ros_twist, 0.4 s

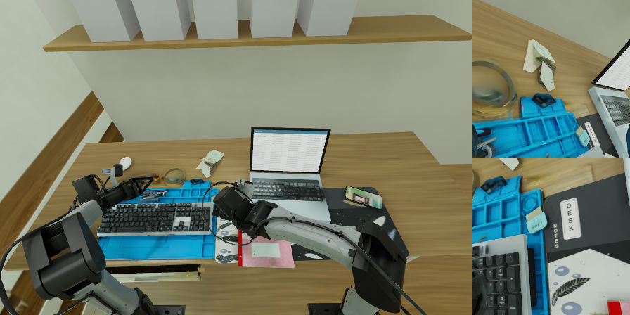R 310 41 139, 63 24 -74, -7 -93 -36, 98. L 411 375 154, 73 -63 -27, -33 -67 66, 98. Camera -51 12 806, 66 1 -75, -1 -100 -2

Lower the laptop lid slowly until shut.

right_twist: {linear: {x: -0.004, y: -0.044, z: -0.007}, angular: {x: -0.19, y: 0.30, z: 0.08}}
right_gripper: {position: 0.098}
left_twist: {linear: {x: 0.057, y: -0.102, z: 0.012}, angular: {x: 0.06, y: -0.13, z: -0.19}}
left_gripper: {position: 0.098}
